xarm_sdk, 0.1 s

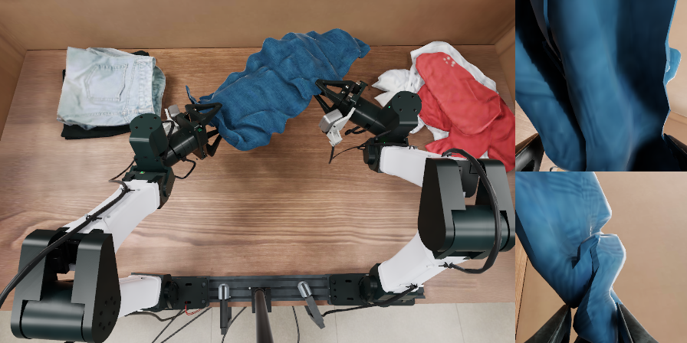R 448 -122 229, 56 83 4, 10 -11 99, 27. L 393 112 189, 67 -69 -26, 37 1 93, 74. Camera 62 27 790, 31 -1 -95, -2 -100 0
right.set_servo_cartesian([448.0, -122.3, 228.7, 87.9, -8.5, 146.1])
right.set_gripper_position(243)
left.set_servo_cartesian([393.1, 112.3, 188.6, 105.5, 14.9, 48.3])
left.set_gripper_position(663)

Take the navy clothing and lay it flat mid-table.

right.set_servo_cartesian([448.0, -122.3, 228.7, 87.8, -8.5, 146.1])
right.set_gripper_position(0)
left.set_servo_cartesian([402.0, 110.1, 200.5, 103.8, 13.9, 47.8])
left.set_gripper_position(283)
